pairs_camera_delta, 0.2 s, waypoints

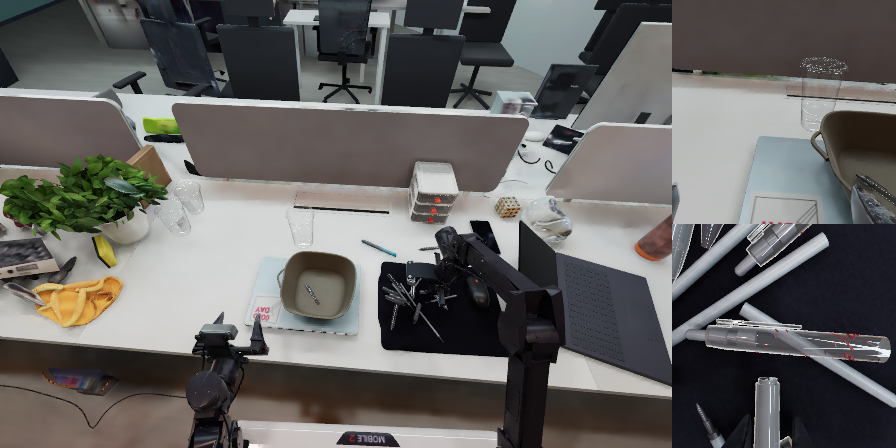R 286 203 934, -19 62 76, 15 -75 65, 20. L -229 225 721, 4 -73 69, 100 -2 -7, 86. Camera 859, 1 -66 -75

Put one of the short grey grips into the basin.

R: position x=-1 y=-1 z=+1 rotation rx=+0.1 ry=-0.3 rz=+0.9 grip=+2 | L: position x=+0 y=+0 z=+0
